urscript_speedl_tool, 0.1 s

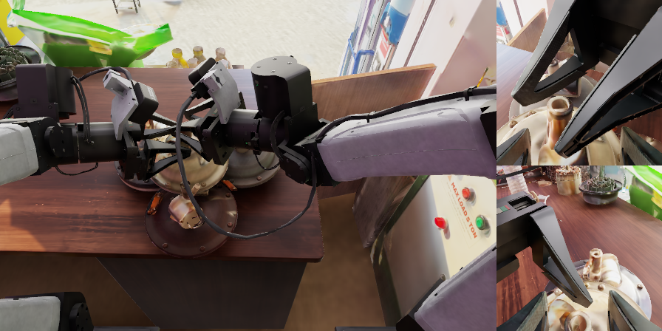R -102 375 385, -89 25 37, 40 5 92, 41. L -115 393 368, 86 35 38, 41 1 -91, 59. Camera 556, 0 78 62, 100 0 0

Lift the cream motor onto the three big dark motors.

speedl(in_tool([0.022, -0.005, -0.084, 0.01, -0.04, -0.01]), a=5) # right
rq_move(145) # right
speedl(in_tool([0.031, 0.021, -0.083, -0.08, 0.01, -0.05]), a=5) # left
rq_move(100) # left
